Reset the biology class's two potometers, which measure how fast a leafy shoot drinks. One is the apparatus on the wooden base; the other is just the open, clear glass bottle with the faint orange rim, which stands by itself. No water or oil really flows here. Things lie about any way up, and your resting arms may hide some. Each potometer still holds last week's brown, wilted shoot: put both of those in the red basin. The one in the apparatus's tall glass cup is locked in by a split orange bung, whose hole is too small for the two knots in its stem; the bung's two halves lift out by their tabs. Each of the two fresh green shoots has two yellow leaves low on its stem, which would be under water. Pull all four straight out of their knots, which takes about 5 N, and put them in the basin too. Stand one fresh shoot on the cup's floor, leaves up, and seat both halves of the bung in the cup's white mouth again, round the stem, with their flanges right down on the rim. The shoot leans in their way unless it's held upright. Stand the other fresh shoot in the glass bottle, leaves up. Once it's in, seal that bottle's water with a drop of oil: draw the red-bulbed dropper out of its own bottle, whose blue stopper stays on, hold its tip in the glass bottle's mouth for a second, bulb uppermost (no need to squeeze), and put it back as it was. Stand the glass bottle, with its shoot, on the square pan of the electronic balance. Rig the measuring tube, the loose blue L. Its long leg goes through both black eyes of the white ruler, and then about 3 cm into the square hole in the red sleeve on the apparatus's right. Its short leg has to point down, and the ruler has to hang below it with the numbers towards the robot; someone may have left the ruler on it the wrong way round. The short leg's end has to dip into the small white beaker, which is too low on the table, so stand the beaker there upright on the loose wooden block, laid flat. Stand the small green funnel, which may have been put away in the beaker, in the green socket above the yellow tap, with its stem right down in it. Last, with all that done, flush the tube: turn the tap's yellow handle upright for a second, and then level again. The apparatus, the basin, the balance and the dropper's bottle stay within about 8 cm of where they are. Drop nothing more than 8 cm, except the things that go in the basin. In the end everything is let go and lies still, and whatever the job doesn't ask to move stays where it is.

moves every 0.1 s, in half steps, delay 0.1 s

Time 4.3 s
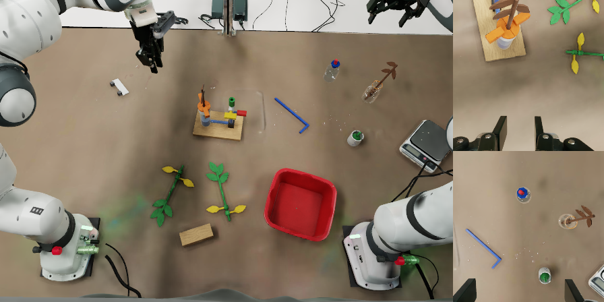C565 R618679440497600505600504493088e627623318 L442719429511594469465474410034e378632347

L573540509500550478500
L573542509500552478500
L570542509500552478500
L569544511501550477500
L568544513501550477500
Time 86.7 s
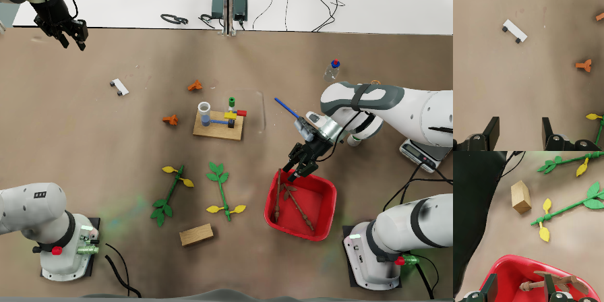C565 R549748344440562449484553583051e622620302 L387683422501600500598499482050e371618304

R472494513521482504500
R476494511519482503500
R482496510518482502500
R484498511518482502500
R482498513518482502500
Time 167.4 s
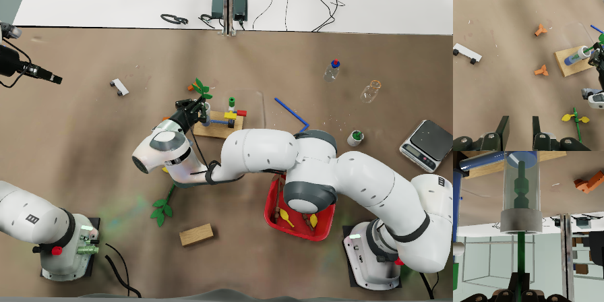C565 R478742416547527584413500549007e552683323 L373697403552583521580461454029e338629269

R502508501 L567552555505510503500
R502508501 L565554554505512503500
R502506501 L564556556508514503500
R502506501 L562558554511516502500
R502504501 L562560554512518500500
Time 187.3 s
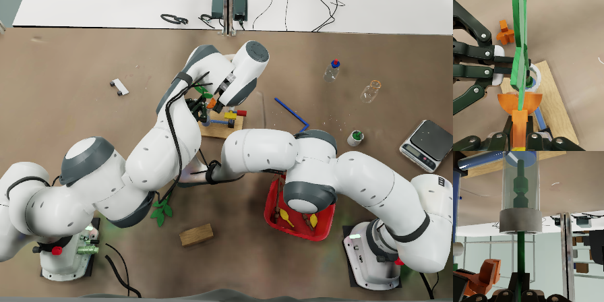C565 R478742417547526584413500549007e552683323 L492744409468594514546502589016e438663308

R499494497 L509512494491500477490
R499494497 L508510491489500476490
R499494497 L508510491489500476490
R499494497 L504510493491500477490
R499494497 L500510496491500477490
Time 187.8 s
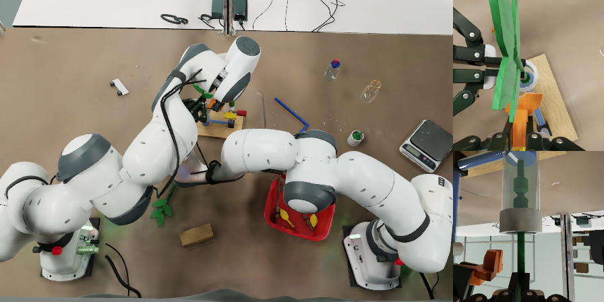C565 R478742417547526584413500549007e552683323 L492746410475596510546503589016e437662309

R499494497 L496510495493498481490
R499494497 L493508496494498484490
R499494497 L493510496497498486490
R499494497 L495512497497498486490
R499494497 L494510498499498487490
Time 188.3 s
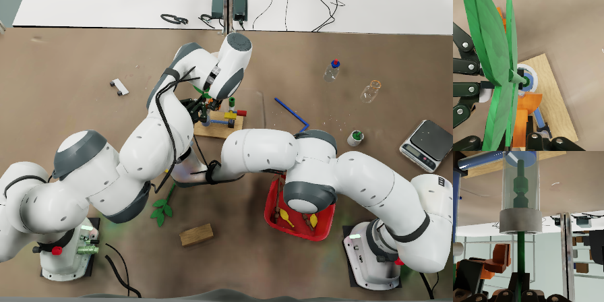C565 R478742417547526584413500549007e552683323 L490748411479597508547503588016e435660310

R499494497 L492508497498498489490
R499494497 L493504496498498489490
R499494497 L492502497498498489490
R499494497 L491500499499500487490
R499494497 L493500500499500487490
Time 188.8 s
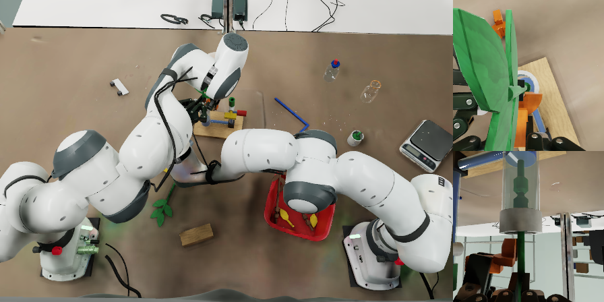C565 R478742417547526584413500549007e552683323 L488749412479597507547503588016e435659310

R499494497 L495498497498498489490
R499494497 L496498495498498489490
R499494497 L496500495499498490490
R499494497 L496500495499498490490
R499494497 L496500495499498490490
R499494497 L496500495499498490490
R499494497 L496500495499498490490
R499494497 L494500494498498492490
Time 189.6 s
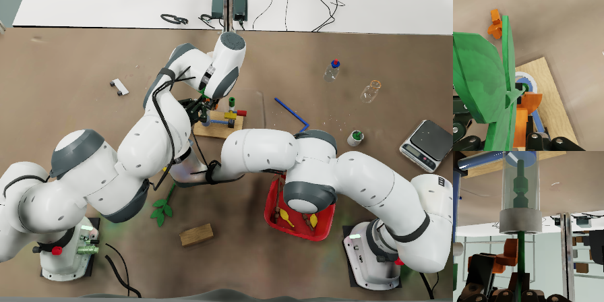C565 R478742417547526584413500549007e552683323 L488749413481598507547502588016e435658310

R499494497 L493500496
R499494497 L492502495
R499494497 L492502497
R499494497 L491504499
R499494497 L491504499
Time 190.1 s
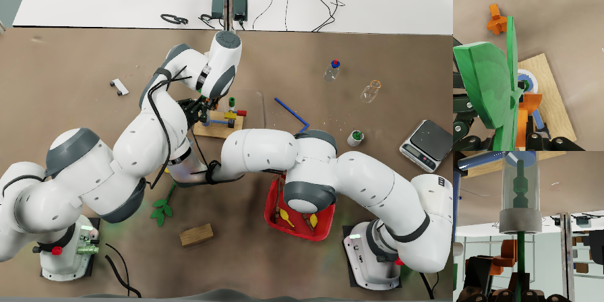C565 R478742417547526584413500549007e552683323 L488748412484599507547501588016e434656309

R499494497 L491504499
R499494497 L491508499
R499494497 L493512500
R499494497 L494516498
R499494497 L494522498
R501494498 L493524500
R502494497 L493524500
R502494497 L493528500
R502494497 L491530499
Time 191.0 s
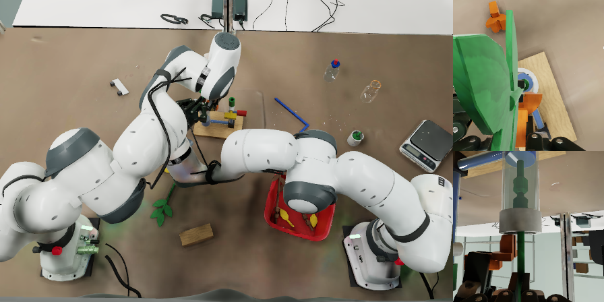C565 R478742417547526584413500549007e552683323 L488750412485599507547501588016e434656309

R502494497 L491534499
R501494498 L491540499
R501494498 L491540499
R501494498 L491546499
R501494498 L491552499
R501494498 L491552499
R501494498 L491552499
R501494498 L491552499
R501494498 L491552499
R501494498 L490550501
R501494498 L490550501
R501494498 L490550501
R501494498 L490550501
R501494498 L490550501
R501494498 L490550501
R501494498 L490550501
R501494498 L490550501
R501494498 L490550501
R501494498 L500500500500500500490
R501494498
R501494498
R501494498
R501494498
R501494498
R501494498
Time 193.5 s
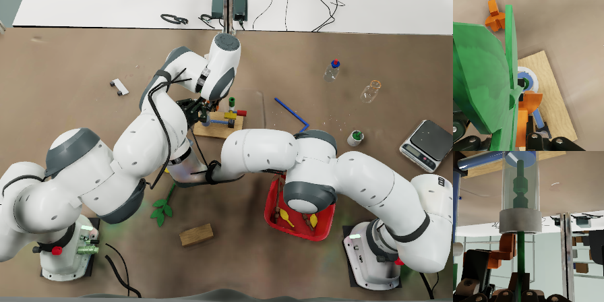C565 R478742417547526584413500549007e552683323 L488750412486599507547501588016e434656309

R501494498
R501494498
R501494498
R501494498
R501494498
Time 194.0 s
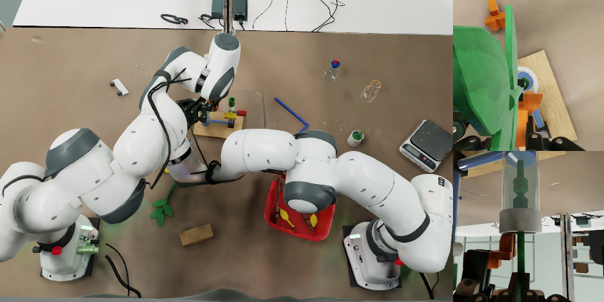C565 R478742417547526584413500549007e552683323 L488750412486599507547501588016e434656309

R501494498
R501494498 L507500497
R501494498 L512500493
R501494498 L516498489
R501494498 L522498488
R501494498 L525492487
R501494498 L529484488
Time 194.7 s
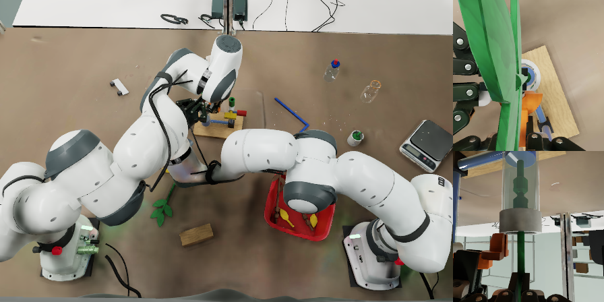C565 R478742417547526584413500549007e552683323 L490750409486599507548501588016e434656308

R501494498 L530480491502496504490
R501494498 L529476492501494506490
R501494498 L519482496501494506490
R501494498 L514488500503494507490
R501494498 L508494503503494507490
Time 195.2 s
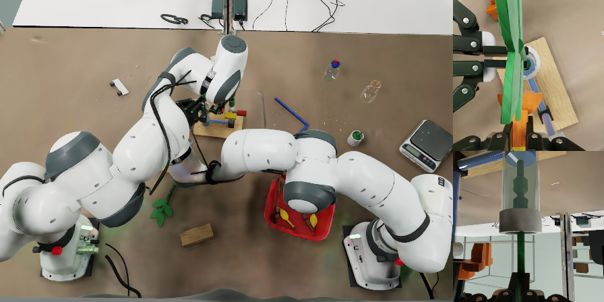C565 R478742417547526584413500549007e552683323 L494748407487599507549500587016e434656307

R501494498 L504496505502494508490
R501494498 L501498506502494508490
R501494498 L501498506503494507490
R501494498 L500498507503494507490
R501494498 L499498509503494507490
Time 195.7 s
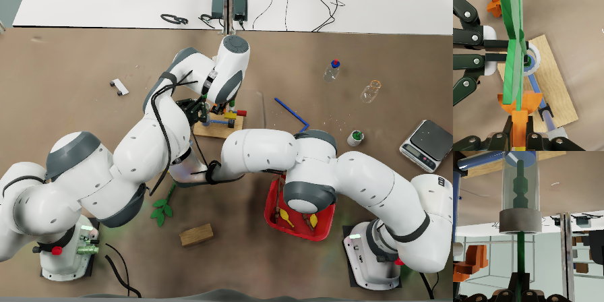C565 R478742417547526584413500549007e552683323 L495747407487599507549501587016e434657307

R501494498 L499498509503494507490
R501494498 L499498509503494507490
R501494498 L499498509503494507490
R501494498 L499496509503494507490
R501494498 L500498507503496507490
R501494498 L500498507
R501494498 L500498507
R501494498 L497498508
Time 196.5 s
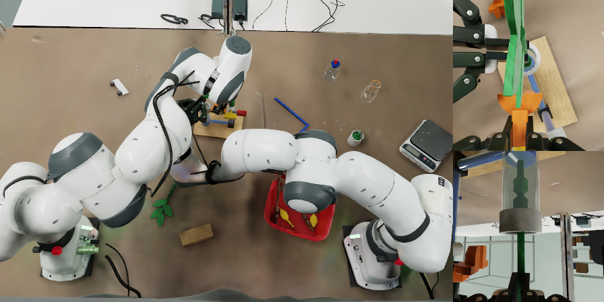C565 R478742417547526584413500549007e552683323 L495747407485599508548500588016e434657307

R501494498 L497498508
R501494498 L497498508
R501494498 L498498506
R501494498 L498498506
R501494498 L498498506
R501494498 L497498505
R501494498 L500498504
R501494498
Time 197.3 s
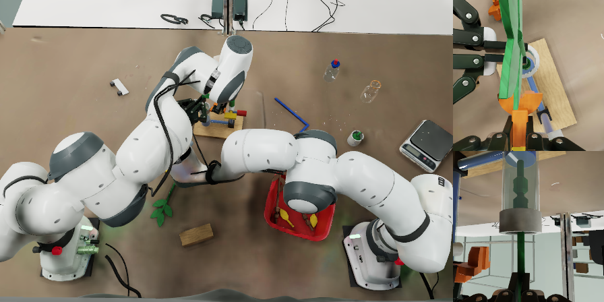C565 R478742417547526584413500549007e552683323 L495747407484598508547500588016e435658308

R501494498
R501494498
R501494498
R501494498
R501494498
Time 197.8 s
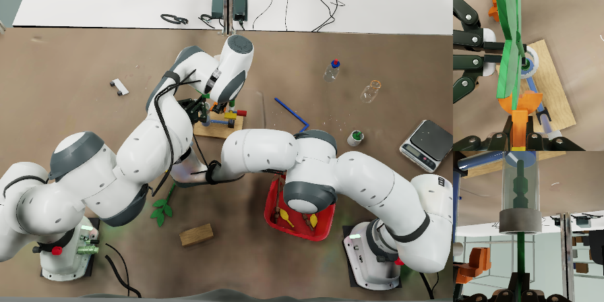C565 R478742417547526584413500549007e552683323 L495747408484598508547501588016e435658308

R501494498
R501494498
R501494498 L494502501496500495490
R501494498 L487502506495500492490
R501494498 L481504507494500491490
R501494498 L480504506495500490490
R501494498 L480506501495502490490
R501494498 L485506497495504490490
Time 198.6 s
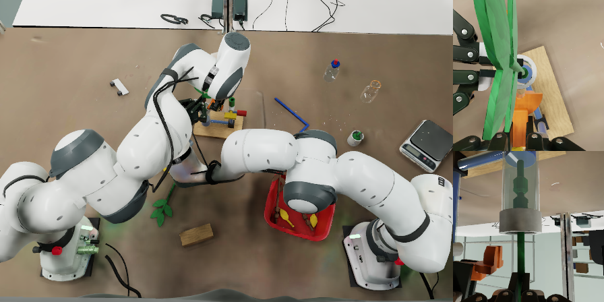C565 R478742417547526584413500549007e552683323 L493747410483598507545501589016e435658309

R501494498 L488506497495506490490
R499494497 L489506498496506488490
R501494498 L488504500498506489490
R501494498 L488502500498504489490
R501494498 L492500497498504489490
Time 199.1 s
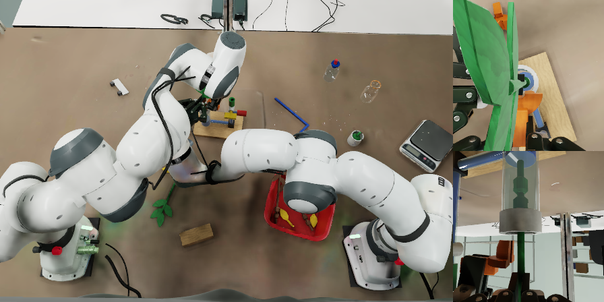C565 R478742417547526584413500549007e552683323 L489749412482598506545502589016e434658310

R501494498 L491498499498504489490
R499494497 L487496501498506489490
R501494498 L490496501498506489490
R501494498 L491496499498506489490
R501494498 L491496499498504489490
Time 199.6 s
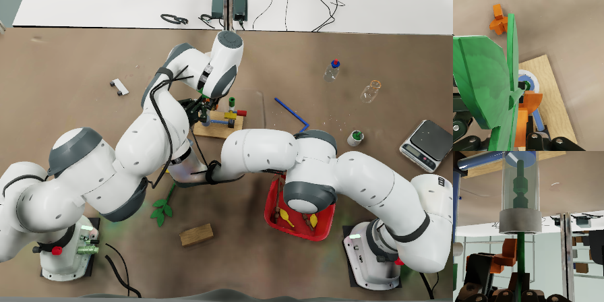C565 R478742417547526584413500549007e552683323 L488749412483598506545503589016e434657310

R501494498 L491498499498504489490
R501494498 L491498499499504490490
R502494497 L491498499499504490490
R502494497 L491498499499506490490
R502494497 L491496499499506490490
R501494498 L491498499499504490490
R502494497 L491498499499504490490
R502494497 L491498499499504490490
R502494497 L491498499499504490490
R502494497 L491498499499504490490
R502494497 L491498499499504490490
R502494497 L489498498498504492490
R502494497 L486500496
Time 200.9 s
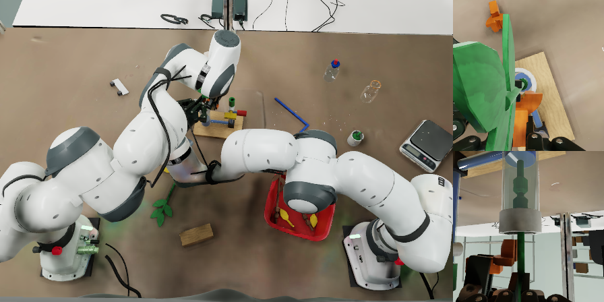C565 R478742417547526584413500549007e552683323 L489748412487599506546501589016e433656310

R502494497 L486502496
R502494497 L485504497
R502494497 L485504497
R502494497 L488506497
R502494497 L492506497
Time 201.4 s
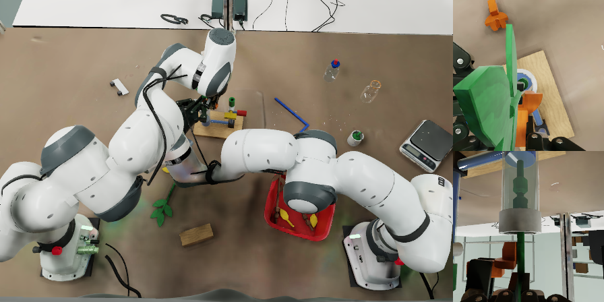C565 R478742417547526584413500549007e552683323 L488748412489599506547500588016e432654309

R502494497 L493508496
R502494497 L493508496
R502494497 L491510496
R502494497 L489514498
R502494497 L491514496
R502494497 L491514496
R502494497 L491514496
R502494497 L491514496
R502494497 L491514496
R502494497 L492514495
R502494497 L492514495
R502494497 L492514495
R502494497 L491514496
R502494497 L491514496
R502494497 L491514496
R502494497 L491514496
R502494497 L491514496
R502494497 L491514496
R502494497 L491514496
R502494497 L491514496
R502494497 L491514496
R502494497 L491514496
R502494497 L491514496
R502494497 L491514496
R502494497 L491514496
R502494497 L491514496
R502494497 L491514496
R502494497 L490518494
R502494497 L490522494
R501494498 L490526494
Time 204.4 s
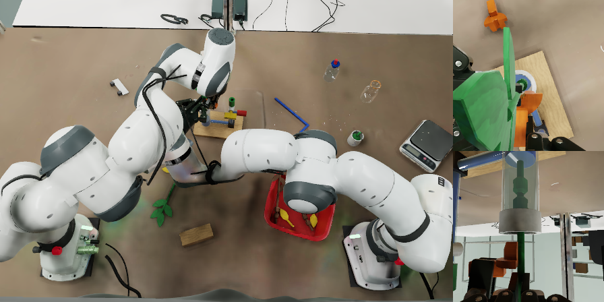C565 R478742417547526584413500549007e552683323 L488748413489599506547500588016e432654309

R501494498 L489530491498498506490
R501494498 L489536491
R501494498 L488540490498498506490
R501494498 L488544490498498506490
R501494498 L489550488498498506490
R501494498 L489556488498498506490
R501494498 L488562490498498506490
R501494498 L488562490498498506490
R501494498 L486568489498498506490
R501494498 L486574489497498505490
R501494498 L486574489497498505490
R501494498 L486574489496498507490
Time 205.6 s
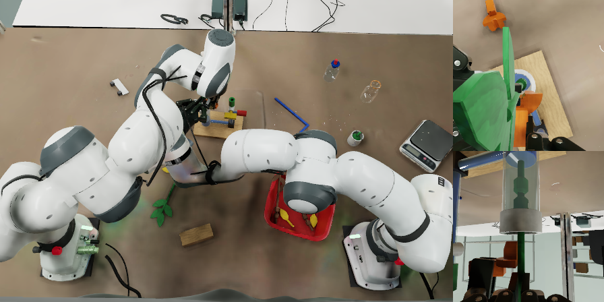C565 R478742416547526584413500549007e552683323 L488748413490599507547499588016e432654309

R501494498 L486574489496498507490
R501494498 L486574489496498507490
R501494498 L486574489496498507490
R501494498 L486574489496498507490
R501494498 L486574489497498508490
R501494498 L486574489497498508490
R501494498 L486574489497498508490
R501494498 L486574489496498507490
R501494498 L484574488496498507490
R501494498 L484574488496498507490
R501494498 L484574488496498507490
R501494498 L484574488496498507490
R500494500 L500500500500500500490
R500494500
R500494500 L500490500
R500494500 L500492500
R500494500 L500492500
R501494498 L500492500
R501494498 L500492500
R501494498 L500492500
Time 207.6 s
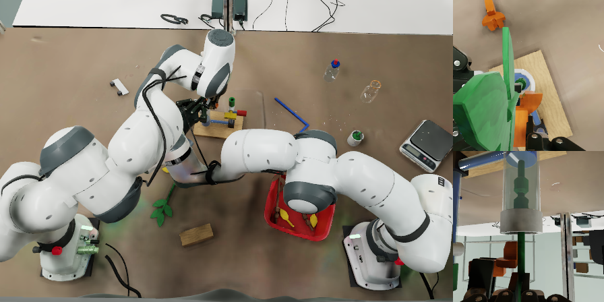C565 R478742416547526584413500549007e552683323 L488748413490599507547499588016e432654309

R501494498 L500492500
R501494498 L500492500
R501494498 L500492500
R501494498 L500492500
R501494498 L503494499
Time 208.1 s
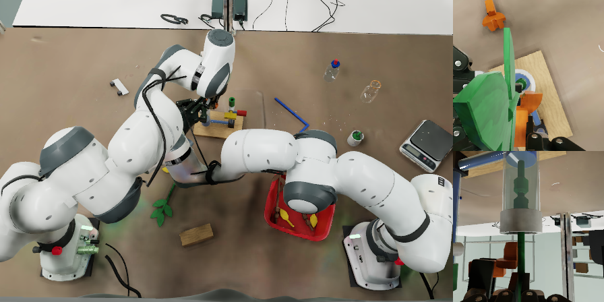C565 R478742416547526584413500549007e552683323 L488748413490599507547499588016e432654309

R501494498 L503494499
R501494498 L503496499
R501494498 L504498500
R501494498 L504498500
R501494498 L504498500
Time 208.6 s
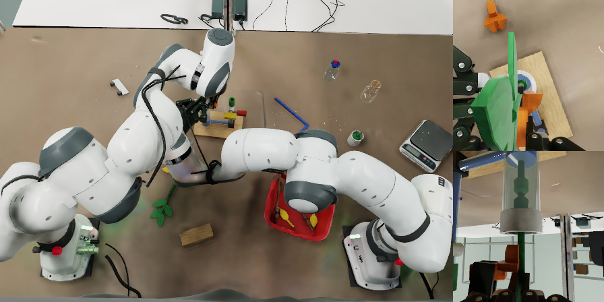C565 R479742416547527584413500549007e552683323 L488747412490599507547499588016e432654308

R501494498 L504498500
R501494498 L509502497
R500494500 L515504491
R500494500 L520506487
R500494500 L525510483
R500494500 L529510481
R499494502 L532510480
R499494502 L534502481
R499494502 L537494483
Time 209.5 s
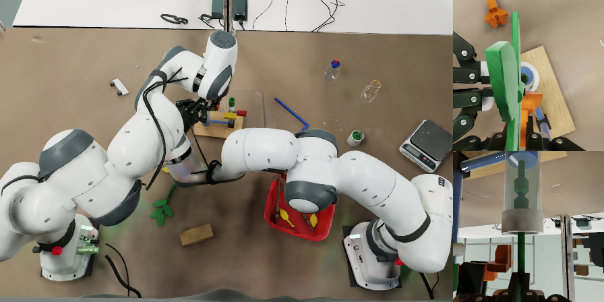C565 R479742416547527584413500549007e553682323 L489747410490599507549499587016e432654307

R499494502 L539492484499494502490
R499494502 L537490486496492502490
R499494502 L530496491497492505490
R499494502 L523502498498494503490
R499494502 L517506506500494504490
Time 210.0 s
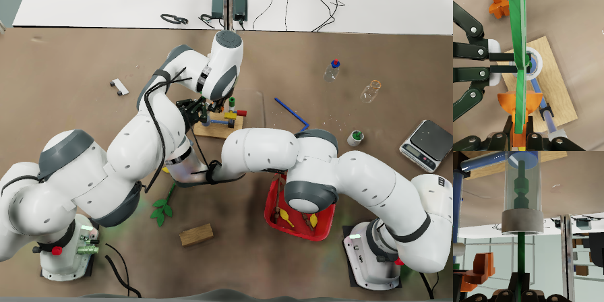C565 R479742416547527584413500549007e553682323 L493745407490599505549500587016e432654307

R499494502 L513510509501494503490
R499494502 L515512507502494504490
R499494502 L515512507502494504490
R499494502 L516512505502494504490
R499494502 L516512505502494504490
R499494502 L516512505502496504490
R499494502 L516512505502496504490
R498494503 L516512505502496504490
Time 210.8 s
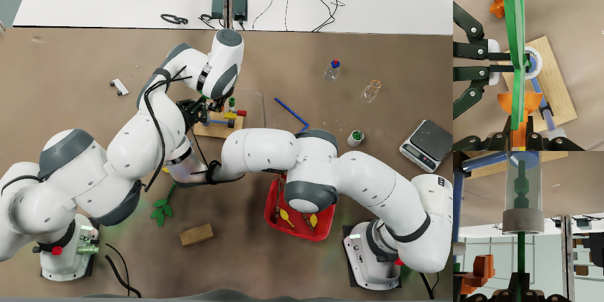C565 R479742416547527584413501549007e552682323 L494744407490599505548501588016e432654307

R498496503 L513512506502496504490
R498496503 L513512506502496504490
R498498503 L510512506502496504490
R498498503 L510510506
R498498503 L510508506
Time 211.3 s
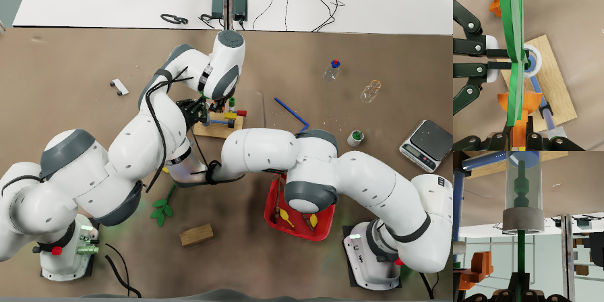C565 R479742416547527584413500549007e552682323 L494745407490599505548501588016e432654307

R498498503 L508508505
R498498503 L508506505
R498498503 L508508505
L508508505
L507508507
L507508507
L508508505
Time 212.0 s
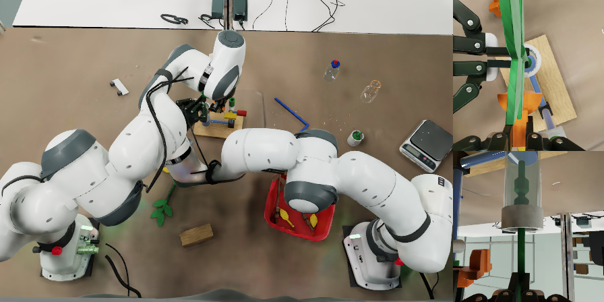C565 R479741416547527584413500549007e552682323 L494745407490599505548501588016e433655307

L508508505
L508506505
L508506505
L507508504
L507508504
L507508504
L507508504
L507508504
L507508504
L507506504
L504504505
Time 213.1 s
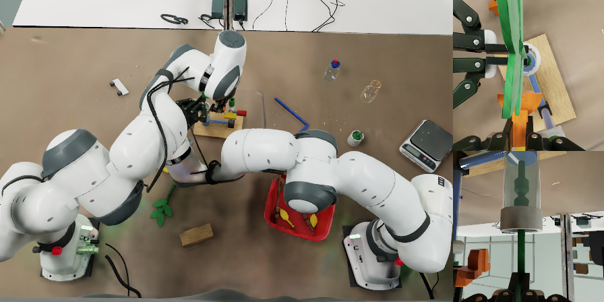C565 R478741416547527584413500549007e552683323 L495745407489599505547501588016e433655308

L501500503
L499498502
hold
hold
L490502505
L482504510
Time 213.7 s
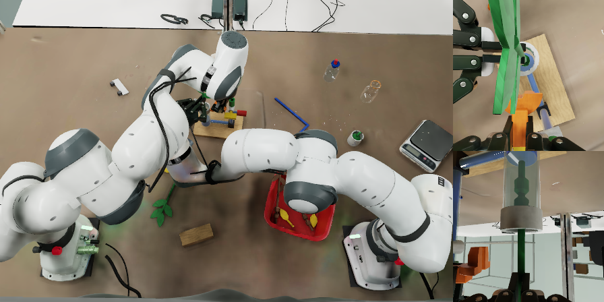C565 R478741416547527584413500549007e552683323 L495746407488599505547501588016e433656308

L476506511
L475508510
L476510508
L477510506
L478510505
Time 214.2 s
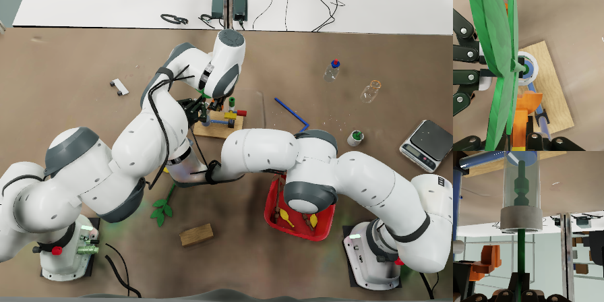C565 R478741416547527584413500549007e552683323 L493746410488599505545501589016e433656309

L480512506
L478508508
L476506511501506498490
L479504510502506497490
L479502510502506497490
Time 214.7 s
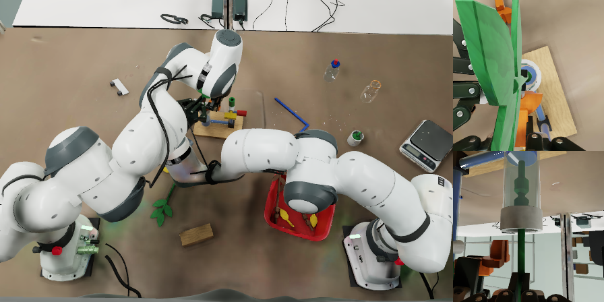C565 R478741416547527584413500549007e552683323 L490748410486599504544502590016e433656310

L479500510502506497490
L482498510502506497490
L486498507502506497490
L490498505503506495490
L490498505503506495490
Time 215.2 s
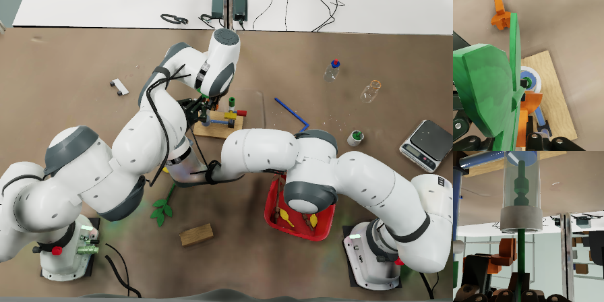C565 R478741416547526584413500549007e552683323 L488748411486599504544503590016e433656310

L490498505503506495490
L490498505502506497490
L490498505502506497490
L489498502502506497490
L487498501502504497490
L487498501
L487498501
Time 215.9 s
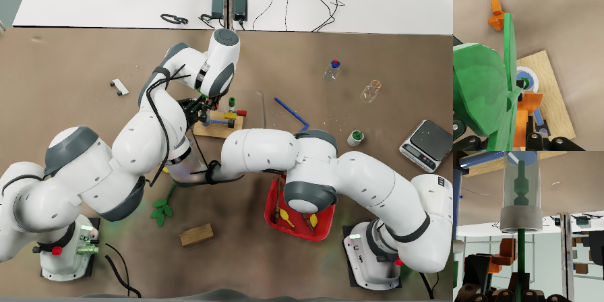C565 R478741416547526584413500549007e552683323 L489748412487599505545502589016e433656310

L488498500
L488498500
L488498500
L486502500
L484504502
L484504502
L484504502
L484504502
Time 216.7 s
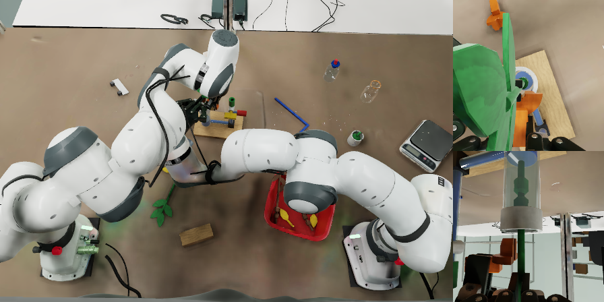C565 R478741416547526584413500549007e552683323 L489748412487599506546501589016e433655309

L484504502
L484504502
L484504502
L484504502
L486504500
R504498500 L488502500
R507496500 L488502500
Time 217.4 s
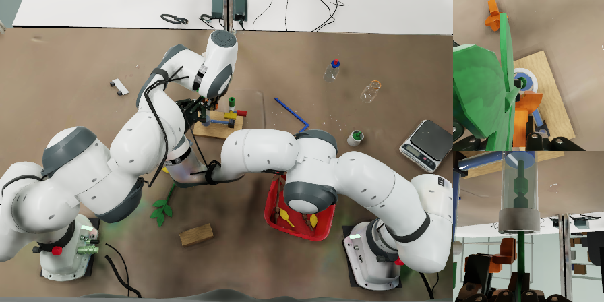C565 R478742416546527585412500548007e552683323 L488748412488599506547500588016e433655309

R509496501 L490502501
R509496501 L490502501
R509496501 L490502501
R509496501 L490502501
R509496501 L490502501
R508496503 L490502501
R508496503 L490502501
R508496503 L490502501
R509496501 L492502502
R509496501 L492502502
R509498501 L492502502
R511498502 L492502502
R509496501 L492502502
R511496502 L490506501
R511496502 L489510502
R511496502 L489516502
R511496502 L489520502
R512496503 L489522502
